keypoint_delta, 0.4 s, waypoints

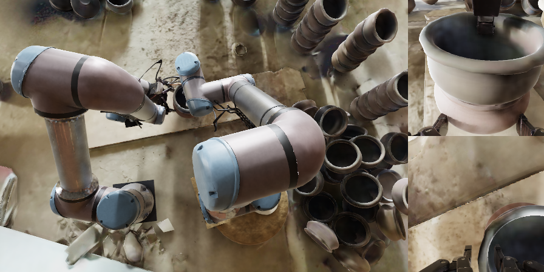R 51 977 328, 21 98 -5, -96 21 18, 32. L -66 1062 344, 73 67 -7, -10 1 -100, 88. Camera 1119, 6 98 17, 100 -6 0

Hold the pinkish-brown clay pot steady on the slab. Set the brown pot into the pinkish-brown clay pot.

R534428493496501498505499499 L497499500
